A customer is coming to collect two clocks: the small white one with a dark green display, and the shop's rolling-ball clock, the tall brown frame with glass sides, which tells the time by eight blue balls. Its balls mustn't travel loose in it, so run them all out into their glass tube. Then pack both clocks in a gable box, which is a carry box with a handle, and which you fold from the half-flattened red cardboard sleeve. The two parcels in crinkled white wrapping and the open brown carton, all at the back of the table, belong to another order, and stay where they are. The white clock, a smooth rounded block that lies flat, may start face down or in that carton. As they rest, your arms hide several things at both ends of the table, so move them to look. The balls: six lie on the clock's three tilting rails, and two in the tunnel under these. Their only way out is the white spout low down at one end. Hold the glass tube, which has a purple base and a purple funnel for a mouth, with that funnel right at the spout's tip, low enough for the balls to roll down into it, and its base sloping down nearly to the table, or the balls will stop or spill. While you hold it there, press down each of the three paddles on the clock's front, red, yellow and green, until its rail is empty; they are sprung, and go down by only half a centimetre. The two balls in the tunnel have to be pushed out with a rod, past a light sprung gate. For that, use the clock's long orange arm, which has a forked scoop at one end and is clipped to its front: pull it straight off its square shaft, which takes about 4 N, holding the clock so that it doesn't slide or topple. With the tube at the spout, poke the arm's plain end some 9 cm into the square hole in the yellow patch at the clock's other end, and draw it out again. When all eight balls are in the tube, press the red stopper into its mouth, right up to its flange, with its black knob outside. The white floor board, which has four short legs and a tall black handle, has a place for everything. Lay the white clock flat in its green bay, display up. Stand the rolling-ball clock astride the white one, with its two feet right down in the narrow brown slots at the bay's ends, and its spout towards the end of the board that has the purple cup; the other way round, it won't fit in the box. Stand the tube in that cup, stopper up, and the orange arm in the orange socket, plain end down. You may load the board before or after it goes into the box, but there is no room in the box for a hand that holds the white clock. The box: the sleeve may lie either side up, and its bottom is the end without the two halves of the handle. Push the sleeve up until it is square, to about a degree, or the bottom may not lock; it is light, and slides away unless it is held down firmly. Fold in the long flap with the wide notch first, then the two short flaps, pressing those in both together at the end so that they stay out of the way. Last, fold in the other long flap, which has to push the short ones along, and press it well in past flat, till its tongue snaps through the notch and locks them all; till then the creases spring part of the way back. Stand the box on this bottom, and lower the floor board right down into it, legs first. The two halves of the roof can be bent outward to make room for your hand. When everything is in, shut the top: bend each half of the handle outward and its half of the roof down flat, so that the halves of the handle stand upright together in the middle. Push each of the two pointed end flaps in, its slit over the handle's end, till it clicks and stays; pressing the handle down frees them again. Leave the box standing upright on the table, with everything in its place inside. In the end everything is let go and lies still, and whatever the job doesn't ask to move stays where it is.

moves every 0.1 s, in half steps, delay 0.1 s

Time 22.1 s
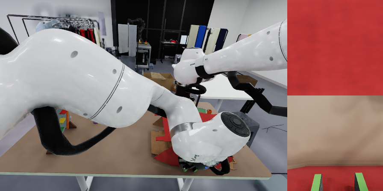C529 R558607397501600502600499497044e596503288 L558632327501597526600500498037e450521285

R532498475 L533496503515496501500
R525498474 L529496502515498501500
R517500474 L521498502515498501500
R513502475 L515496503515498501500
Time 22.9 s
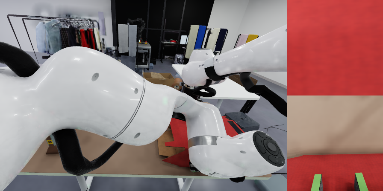C529 R565606391501600501600499498044e598500281 L567631327500592539600500500037e457526282

hold
hold
hold
hold
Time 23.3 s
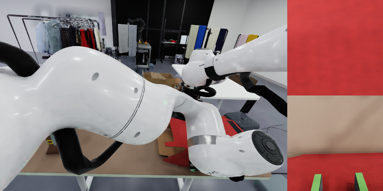C529 R565606390501600501600499499044e598501281 L567631327500592539600500500037e457526282

hold
hold
R508474507500498500513 L489470486
R513448514500498500513 L480444472
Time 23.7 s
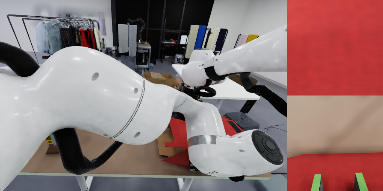C529 R565606390501600501600499499045e598500281 L566631327500592539600500500037e456525282

R526438499496500501527 L463412469
R533452475490502500517 L454404477
R545492443484502501523 L453414491500510500500
R549514430480502500514 L456424495500518500500
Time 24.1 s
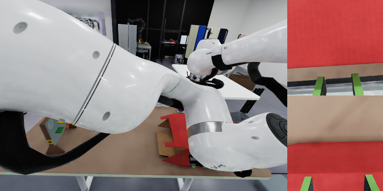C529 R571596387501600496600499499070e599499278 L560613323500592540600500499037e447515277

R553530421478502501513 L462448502500534500489
R552526426480502500507 L468460511500546500489
R530518457488502501506 L469472519498552498483
R510514488 L467472517498556498491
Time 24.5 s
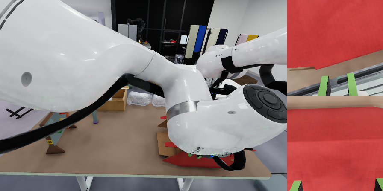C529 R582601372500598480600499497087e601498273 L553601324510592539596501472025e434507272

R493512508 L469472517499558496484
R497512507 L469474519501556496491
R501508504 L473482528503554493487
R501508504 L478488533502554491493
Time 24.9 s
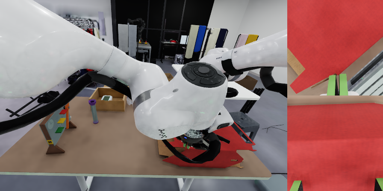C529 R582604371500598479600499497087e601498274 L547595329526591532577500436006e424502268

R501510504 L480496541504552489495
R501512504 L482502541504546489500
R501508504 L490502529502530491500
R501504504 L493506526502528489500
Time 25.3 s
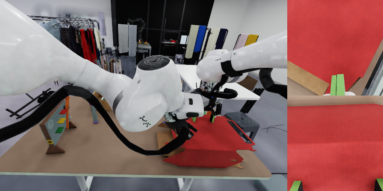C529 R582605371500598479600499497087e601498274 L543594338542588524551498414000e419501267

R501504504 L496504521502524491500
R501504504 L491510537501526487500
R501504504 L494510530502522491500
R500504502 L499506535503526487500
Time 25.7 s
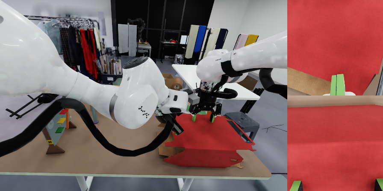C529 R582605372500598480600499497087e601498274 L541595344551584517535497406000e420501269

R500504500 L498506529504522491500
R500504500 L496510540501528487500
R500504500 L498508527502522491500
R500504500 L498506537501526485500
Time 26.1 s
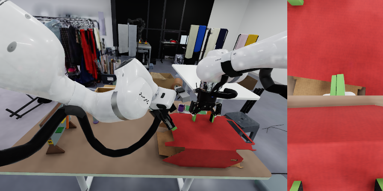C529 R582605372500598480600499497087e601498274 L539596351559580509518498402000e421502273

R500504500 L496508540505534487500
R500504500 L497508535501528487500
R500504500 L498506527501514494500
R500504500 L506502501502506498500
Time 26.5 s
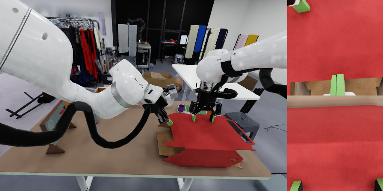C529 R582605372500598480600499497087e601498274 L538597359566575499499500400000e422504279

R500504500 L505500495
R500504500
R500504500
R500504500
R500504500
R500504500
R500504500
R500504500
R500504500
R500504500
R500504500
R500504500
R500506500 L510508500499500496500
R500508500 L522516497499500494500
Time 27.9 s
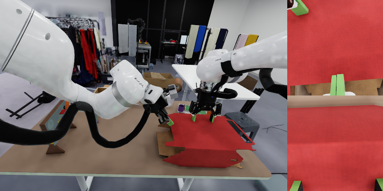C529 R582605372500598480600499497087e601498274 L539598359567574498498500400000e422505280

R500508500 L529524500500498492500
R500508500 L529522502500498492500
R500506500 L519520502501500485500
R500506500 L511520502499500478500
